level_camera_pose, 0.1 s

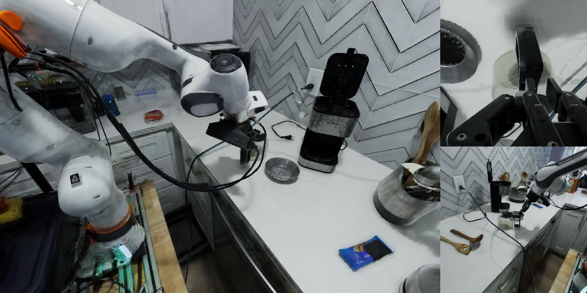R 83 384 586, 21 89 41, -83 -6 55, 20. Camera 515, -1 57 82, 100 2 0
R521596396521589541417494555020

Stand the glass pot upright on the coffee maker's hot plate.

R521596397525588540415500553020
